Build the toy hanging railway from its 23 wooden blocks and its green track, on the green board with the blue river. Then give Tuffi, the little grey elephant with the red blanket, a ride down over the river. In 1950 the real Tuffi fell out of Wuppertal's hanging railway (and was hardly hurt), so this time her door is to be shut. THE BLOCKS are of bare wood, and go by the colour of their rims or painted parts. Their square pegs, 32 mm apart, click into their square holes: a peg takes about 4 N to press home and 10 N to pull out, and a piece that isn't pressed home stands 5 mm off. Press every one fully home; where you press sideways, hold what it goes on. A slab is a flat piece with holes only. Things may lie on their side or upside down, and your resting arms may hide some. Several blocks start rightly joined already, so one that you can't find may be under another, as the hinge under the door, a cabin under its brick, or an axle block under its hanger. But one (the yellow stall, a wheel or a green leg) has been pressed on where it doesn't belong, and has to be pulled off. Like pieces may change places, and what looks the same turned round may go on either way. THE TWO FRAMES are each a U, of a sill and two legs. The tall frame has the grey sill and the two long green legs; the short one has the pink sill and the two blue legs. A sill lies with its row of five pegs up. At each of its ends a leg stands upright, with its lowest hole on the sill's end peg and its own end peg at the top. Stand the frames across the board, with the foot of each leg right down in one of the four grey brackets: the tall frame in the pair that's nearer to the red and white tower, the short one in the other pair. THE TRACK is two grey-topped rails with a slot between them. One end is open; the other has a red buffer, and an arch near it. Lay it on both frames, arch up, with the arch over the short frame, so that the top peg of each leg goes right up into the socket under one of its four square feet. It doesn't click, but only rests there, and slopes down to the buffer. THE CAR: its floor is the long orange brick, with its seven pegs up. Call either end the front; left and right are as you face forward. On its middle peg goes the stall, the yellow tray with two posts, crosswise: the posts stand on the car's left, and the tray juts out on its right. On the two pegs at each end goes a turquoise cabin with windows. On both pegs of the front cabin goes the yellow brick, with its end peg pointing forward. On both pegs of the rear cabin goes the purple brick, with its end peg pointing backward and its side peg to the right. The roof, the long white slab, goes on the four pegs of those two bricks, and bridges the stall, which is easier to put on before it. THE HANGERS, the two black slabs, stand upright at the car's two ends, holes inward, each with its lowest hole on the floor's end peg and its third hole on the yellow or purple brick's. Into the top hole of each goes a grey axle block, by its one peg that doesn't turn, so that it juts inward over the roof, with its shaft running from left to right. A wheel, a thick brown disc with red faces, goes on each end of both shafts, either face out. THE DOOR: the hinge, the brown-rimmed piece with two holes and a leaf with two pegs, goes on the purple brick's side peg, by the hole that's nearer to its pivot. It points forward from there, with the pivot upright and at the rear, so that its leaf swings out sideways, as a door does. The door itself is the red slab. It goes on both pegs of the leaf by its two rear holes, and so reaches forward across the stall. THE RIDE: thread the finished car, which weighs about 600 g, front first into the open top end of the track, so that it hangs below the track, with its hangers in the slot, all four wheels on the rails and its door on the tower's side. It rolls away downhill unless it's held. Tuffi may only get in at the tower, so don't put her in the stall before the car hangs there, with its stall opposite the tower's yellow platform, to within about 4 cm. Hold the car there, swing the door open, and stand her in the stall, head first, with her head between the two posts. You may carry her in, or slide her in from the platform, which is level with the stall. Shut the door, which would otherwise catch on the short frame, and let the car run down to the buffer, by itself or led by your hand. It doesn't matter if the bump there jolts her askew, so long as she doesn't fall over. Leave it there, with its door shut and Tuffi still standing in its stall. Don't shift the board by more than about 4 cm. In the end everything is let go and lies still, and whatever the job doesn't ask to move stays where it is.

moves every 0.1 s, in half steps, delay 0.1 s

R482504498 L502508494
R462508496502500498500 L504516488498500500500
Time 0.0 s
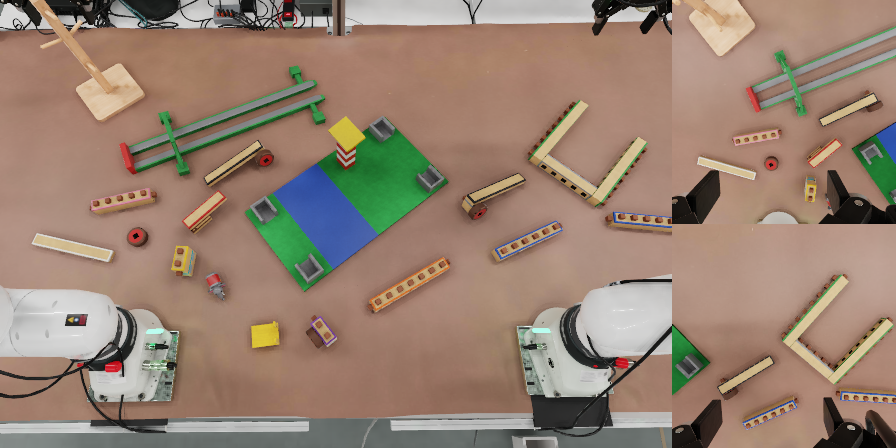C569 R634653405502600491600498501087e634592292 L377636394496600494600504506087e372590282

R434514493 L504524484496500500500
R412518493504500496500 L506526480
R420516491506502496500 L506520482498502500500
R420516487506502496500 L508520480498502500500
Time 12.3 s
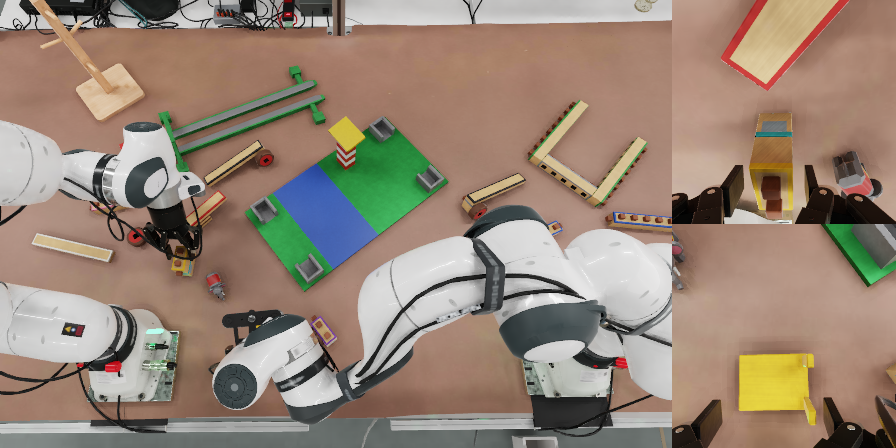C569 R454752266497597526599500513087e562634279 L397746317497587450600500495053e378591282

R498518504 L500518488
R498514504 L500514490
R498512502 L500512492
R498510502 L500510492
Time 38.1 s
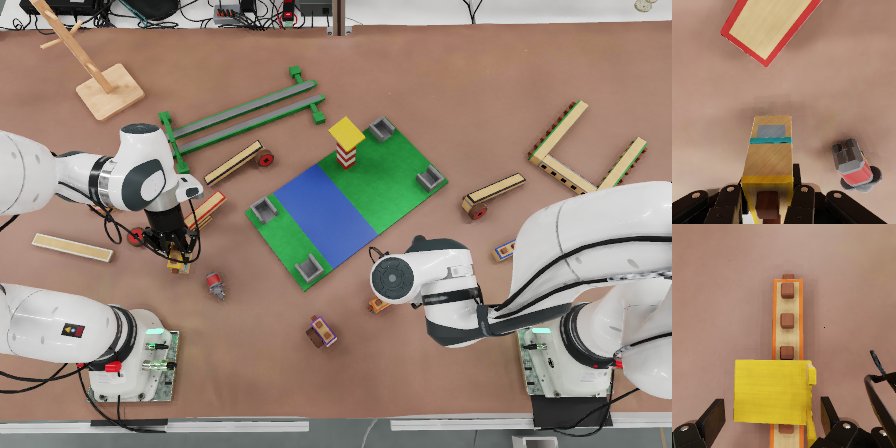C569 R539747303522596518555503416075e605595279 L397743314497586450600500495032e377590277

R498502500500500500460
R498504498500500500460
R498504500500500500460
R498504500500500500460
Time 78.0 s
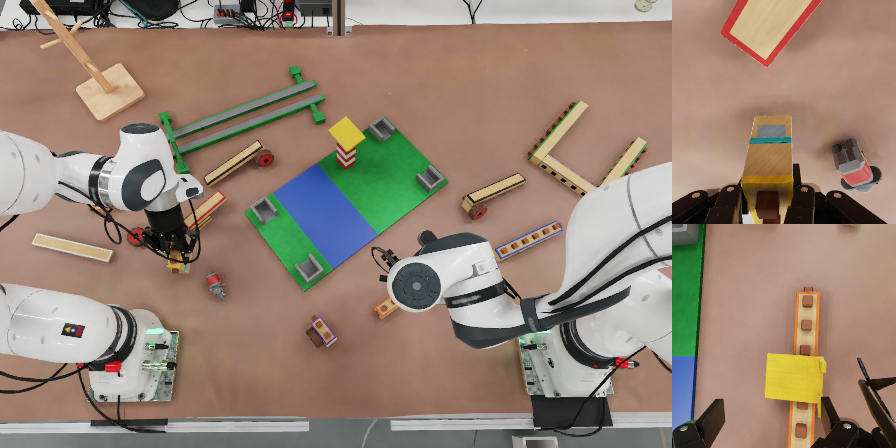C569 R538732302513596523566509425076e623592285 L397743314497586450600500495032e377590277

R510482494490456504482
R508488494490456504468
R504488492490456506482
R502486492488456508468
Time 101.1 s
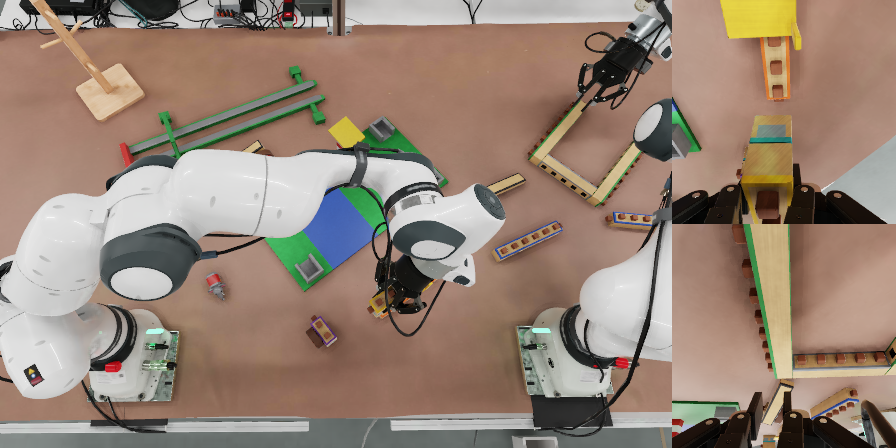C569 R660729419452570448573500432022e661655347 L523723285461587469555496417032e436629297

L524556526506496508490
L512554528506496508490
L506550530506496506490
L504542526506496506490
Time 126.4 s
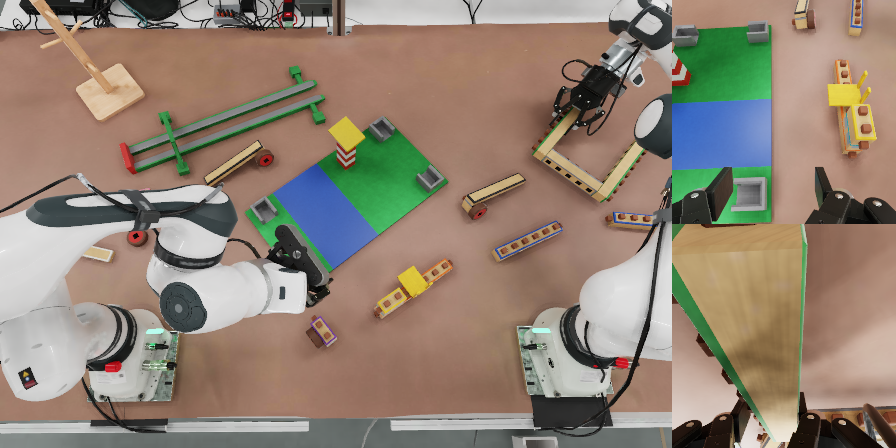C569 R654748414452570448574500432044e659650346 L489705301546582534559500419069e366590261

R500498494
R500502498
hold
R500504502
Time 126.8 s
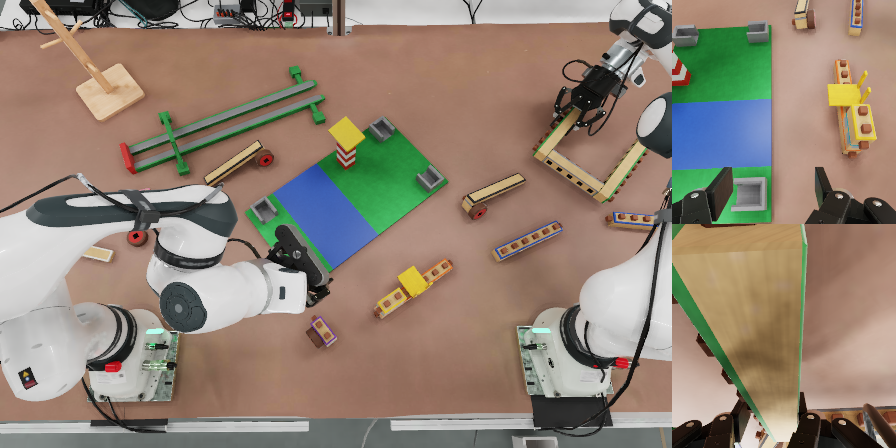C569 R654747413452570447574499432044e659649346 L489705301546582534559500419069e366590261

R502504504
R502504504
R502502506
R502502506
R502502504
R500502504
hold
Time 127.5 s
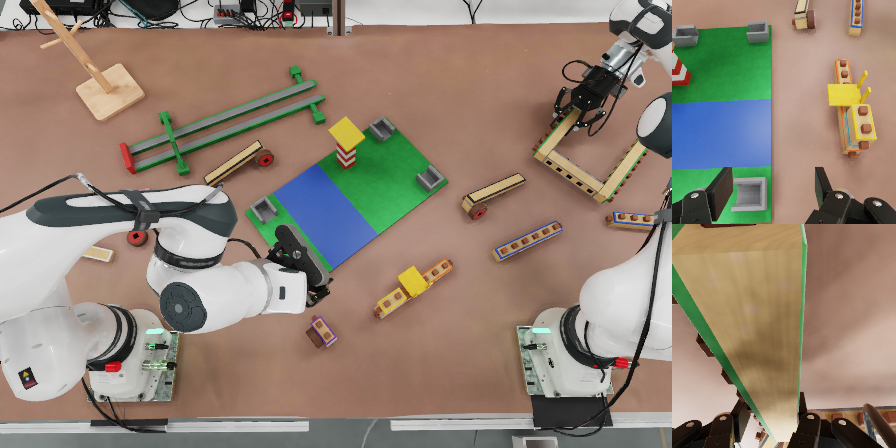C569 R654747413452570447574499432044e659649346 L489705301546582534559500419069e366590261

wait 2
R498486500
R498472500
R476458498506500494490
R454448494512500488490
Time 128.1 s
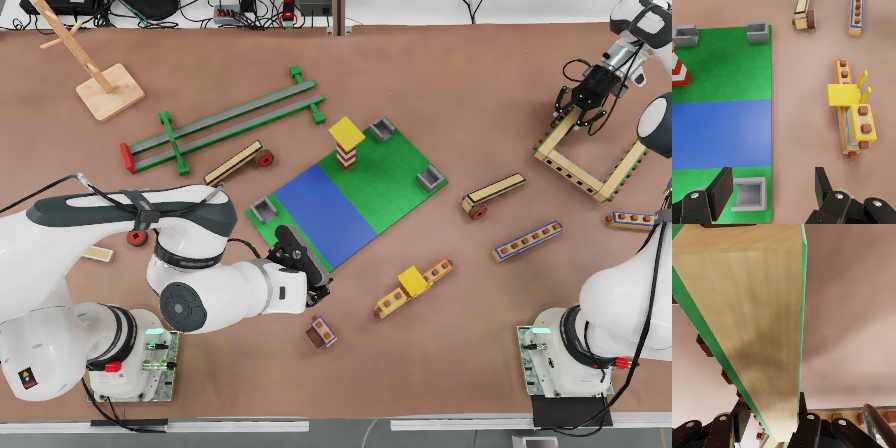C569 R654746414453571448574499432044e658647346 L489705301546582534559500419069e366590261

R426446489516500480490
R402446479518500474490
R412456471514500476490
R412462465514500474490
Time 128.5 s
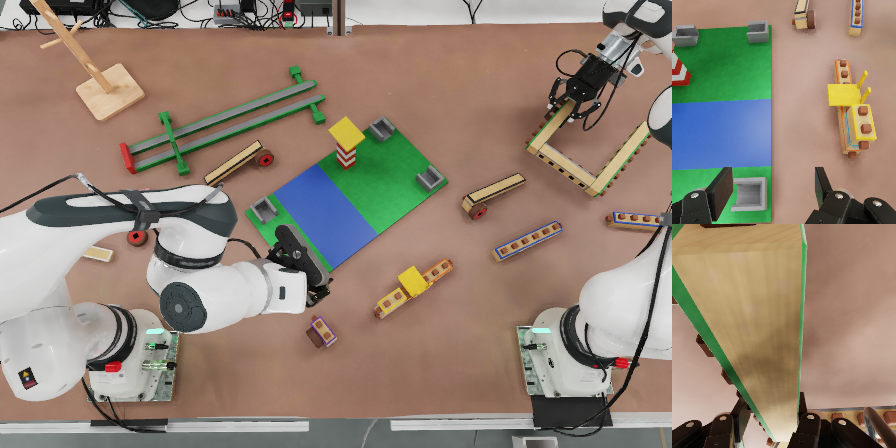C569 R646740416458579455573500432044e652634342 L489705301546582534559500419069e366590261

R418468467514502474490
R436478473514504478490
R432476477516504476490
R426474483518504474490
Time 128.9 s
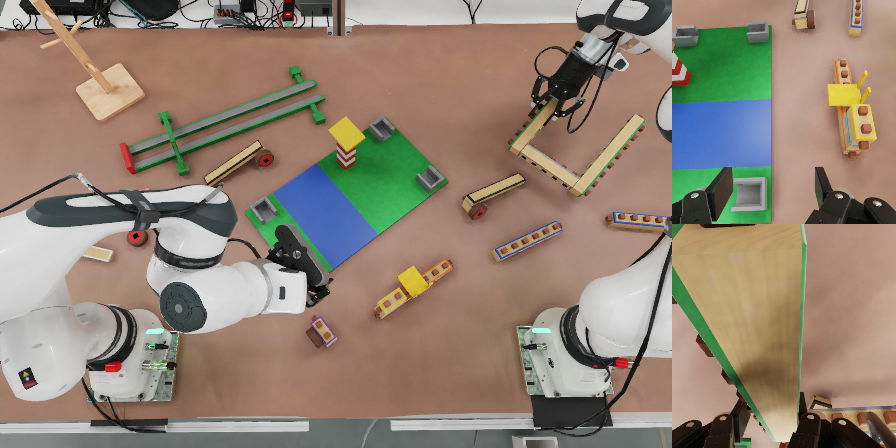C569 R634736414468587462573497432044e643620334 L489705301546582534559500419069e366590261

R436476487516504476490
R426472487516502476490
R422468491518502476490
R434472493516504478490
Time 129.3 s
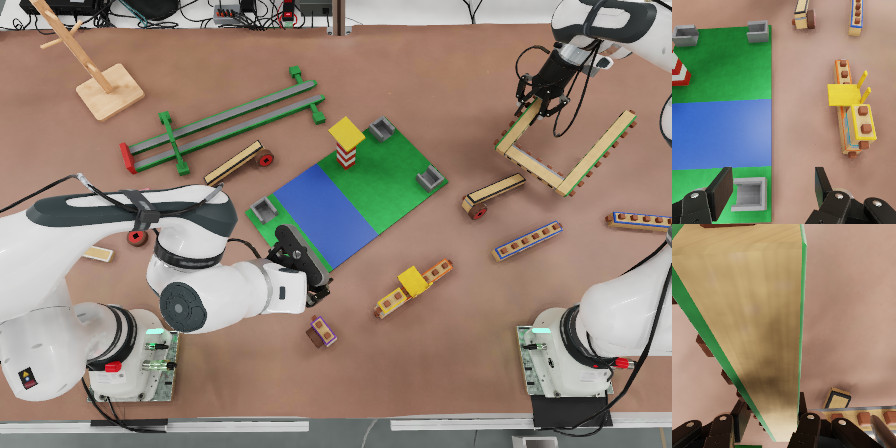C569 R623733413478593470572495431044e636611327 L489705301546582534559500419069e366590261

R428472495518504476490
R424470497520504476490
R434474499518504478490
R426472499520504478490
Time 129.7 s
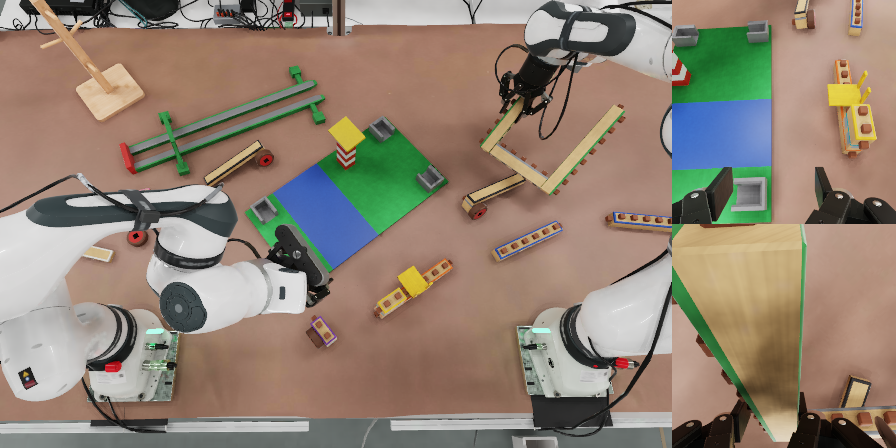C569 R612730413488597478570493429044e630606321 L489705301546582534559500419069e366590261

R424470501520504478490
R434472503518502480490
R428470503520502480490
R424468505522502478490
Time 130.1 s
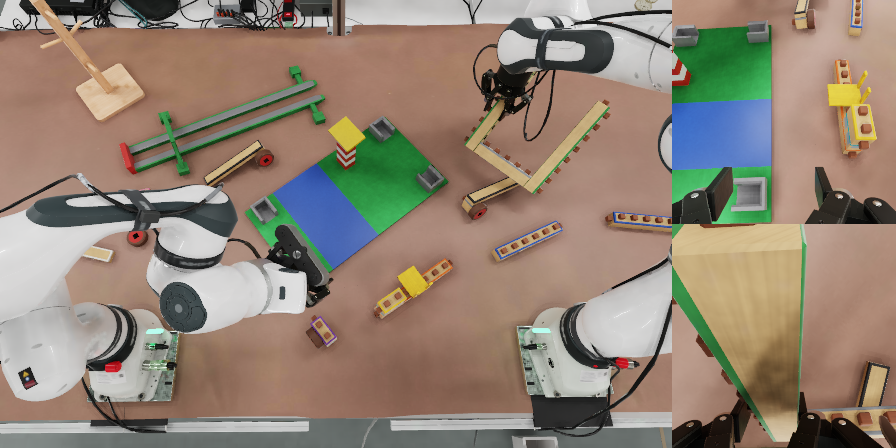C569 R600727413499599487569491428044e625603316 L489705301546582534559500419069e366590261

R434472507520504480490
R426470505520504480490
R420470507522504480490
R432472509520502482490
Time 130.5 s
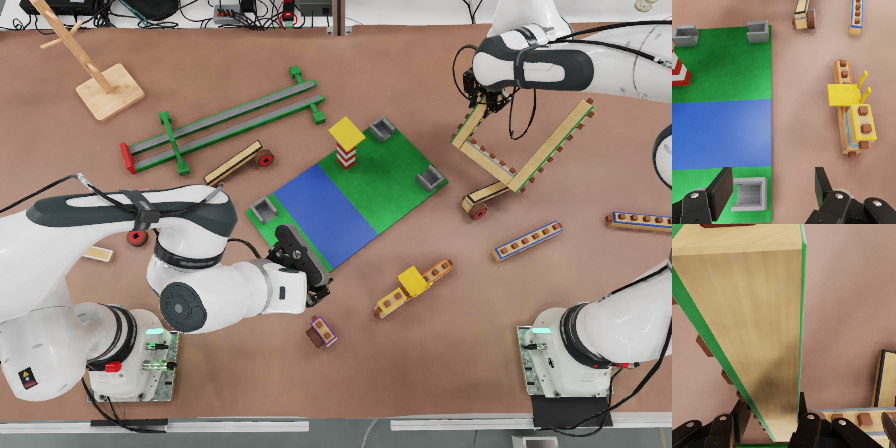C569 R589723413510599497567491426044e621602313 L489705301546582534559500419069e366590261

R424472511520502482490
R420470513522502480490
R430470517520502482490
R420468519520502480490
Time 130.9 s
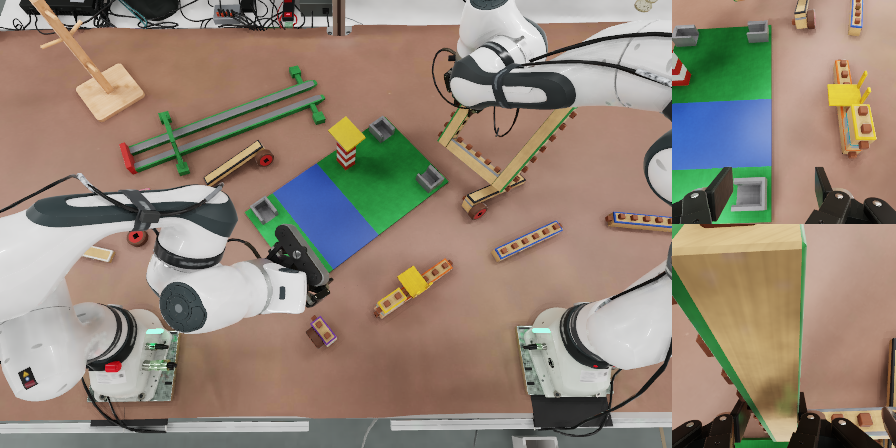C569 R577720413521598508565492425044e616602310 L489705301546582534559500419069e366590261

R416468521520504478490
R428474523518504480490
R420478525518504478490
R414482529520504476490
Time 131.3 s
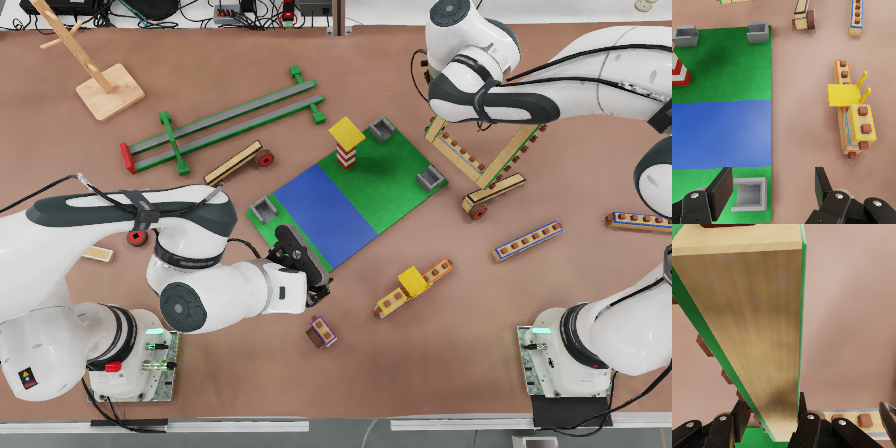C569 R567716412528595517564495424044e612602309 L489705301546582534559500419069e366590261

R424488531516504478490
R416490531518504478490
R412488533520504476490
R422490533518504478490
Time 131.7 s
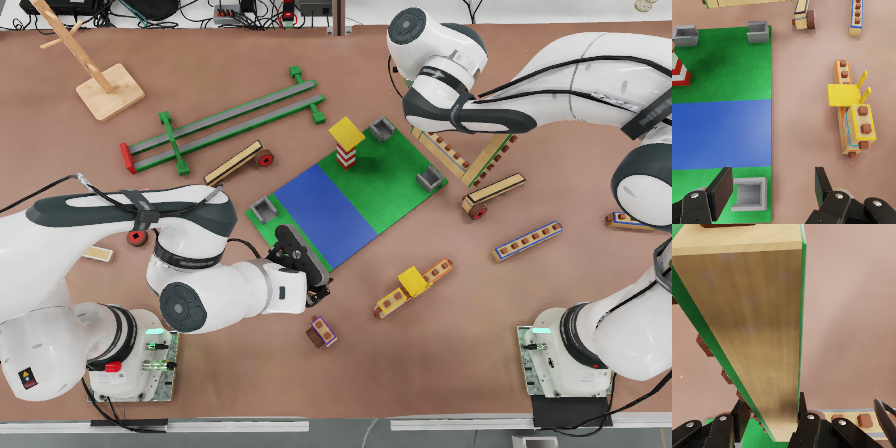C569 R556713413536590525563496423044e605605310 L489705301546582534559500419069e366590260

R414490531520504476490
R410490533522504476490
R420492533520504478490
R418498531520504478490
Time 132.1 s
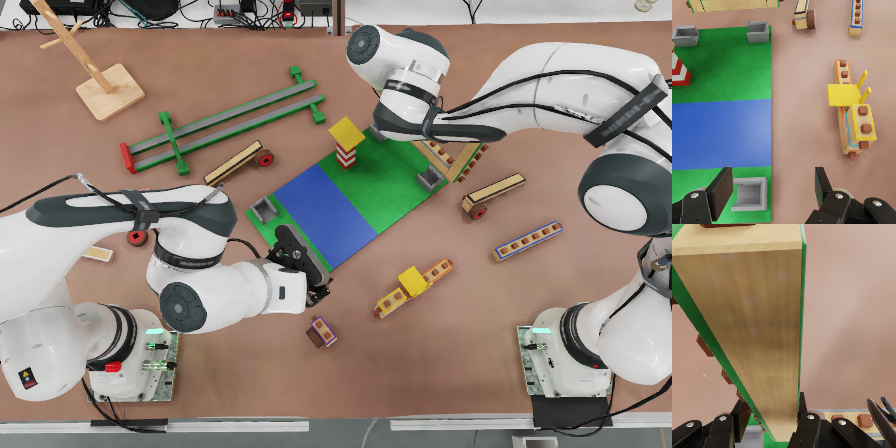C569 R545711414545583534562498422044e597610311 L489705301546582534559500419069e365590260

R426504531520504478490
R432506531518504480490
R448506527514502484490
R460514526510502488490
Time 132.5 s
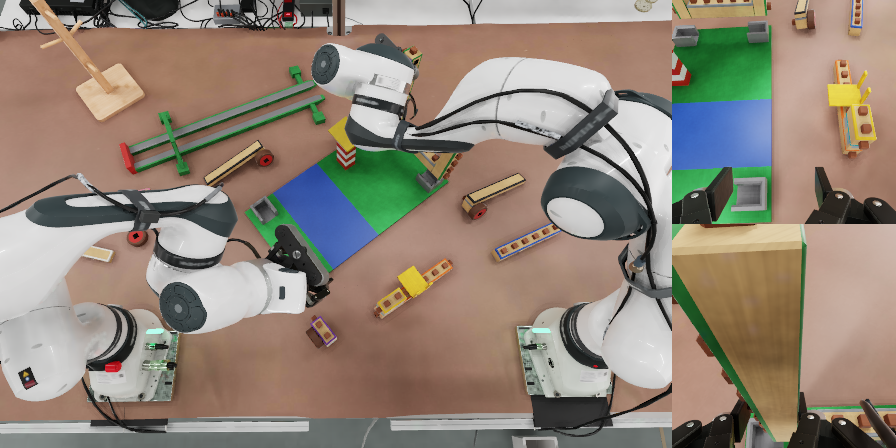C569 R535711415551576540561501421044e588618313 L489705301546582534559500419069e365590260

R474518524508502490490
R482518522508502490490
R484518518506502490490
R486512514506502490490
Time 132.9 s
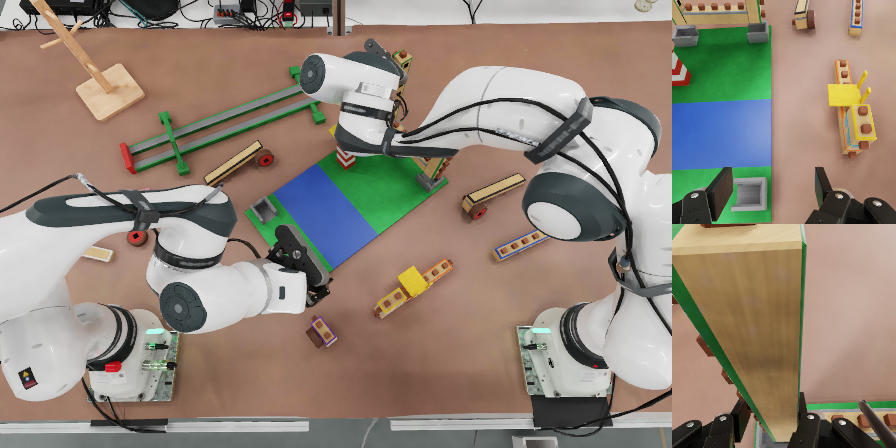C569 R532714416553574542561502421044e585622314 L489705301546582534559500419069e365590260

R486512512504500492490
R488512512504500492490
R492514514504500492490
R492516514504500492490
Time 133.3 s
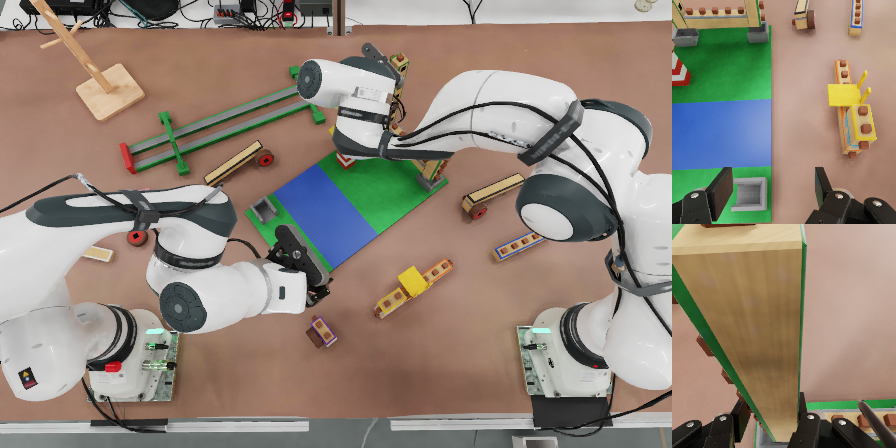C569 R531716416553573542561502421044e583624314 L489705301546582534559500419069e365590260

R492512514504500494490
R490508514504500494490
R488504514504500494490
R488500514504500494490
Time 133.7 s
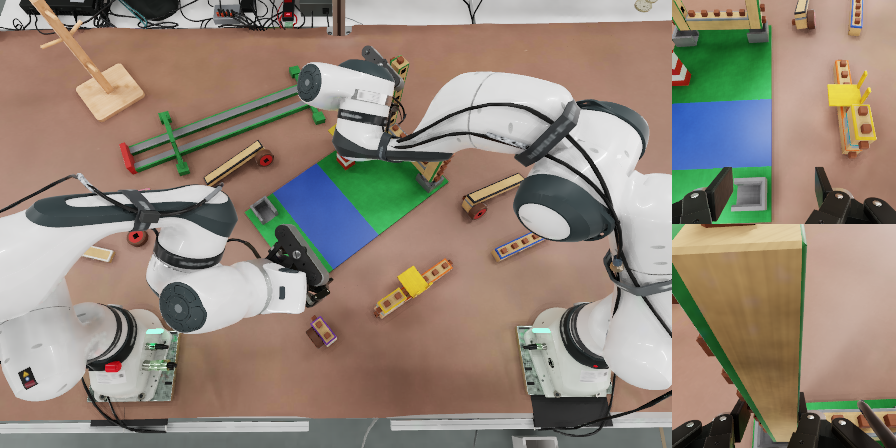C569 R532718416554573542560501420044e583625315 L489705301546582534559500419069e365590260

R488500514504500494490
R490502514502500494490
R490502512
R492500510
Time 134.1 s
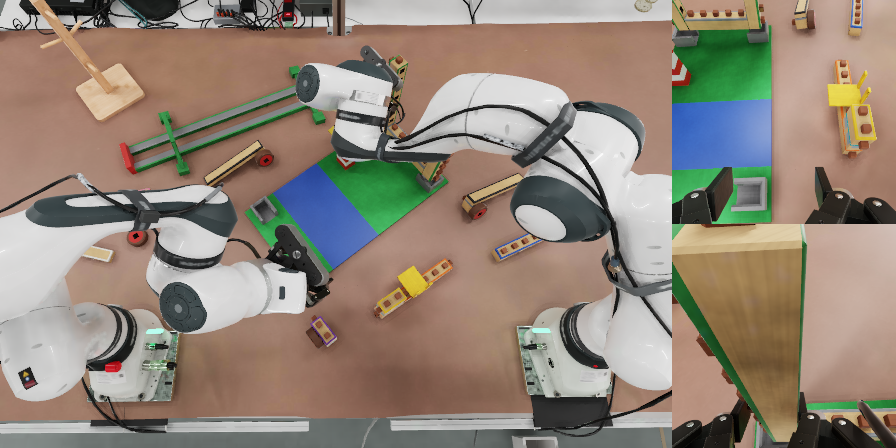C569 R531718417555572543560502420044e582626315 L489705301546582534559500419069e365590260

R494496508
R498494506
R502492502
R504494500
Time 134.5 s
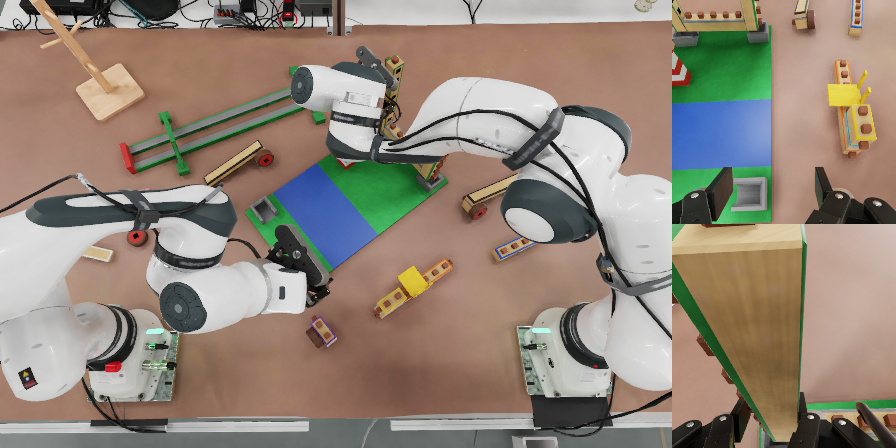C569 R530719418556571543560502420044e580629315 L489705301546582534559500419069e365590260

R504496498
R504500496
R504500496
R504500496
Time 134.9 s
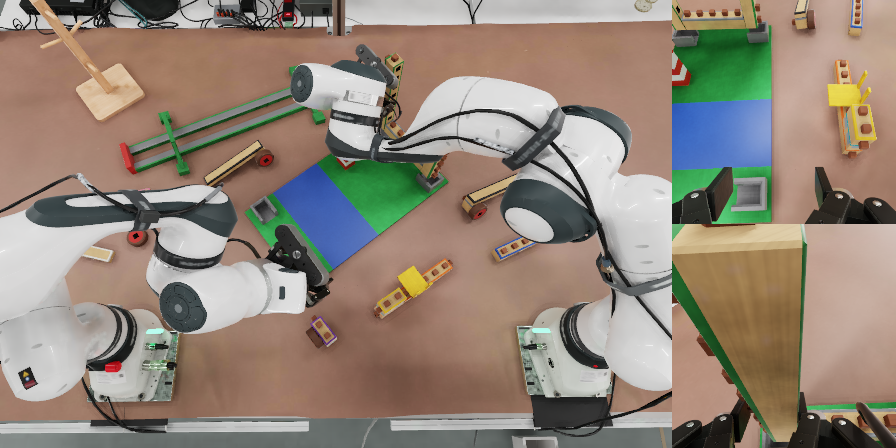C569 R530718419556570543560501420044e580629315 L489705301546582534559500419069e365590260

R504500496
R504500496
R504500496
R504500496
R504500496
R502502494
R500506494496498500490
R498508492
R494510494494496500490
R494510494
